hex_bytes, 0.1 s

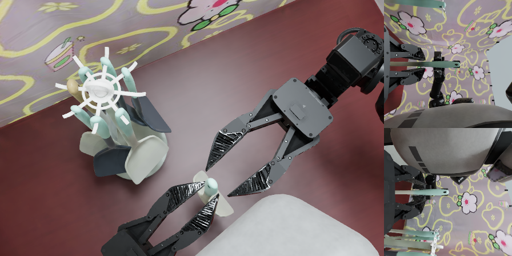R 41 634 69, -76 0 -65, -65 0 76, 41. L 21 672 52, 74 -19 64, 65 0 -76, 19. Camera 1017, 0 98 21, 100 0 0

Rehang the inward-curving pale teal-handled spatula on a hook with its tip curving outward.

8008018228008008008D9800800800800800800FFF
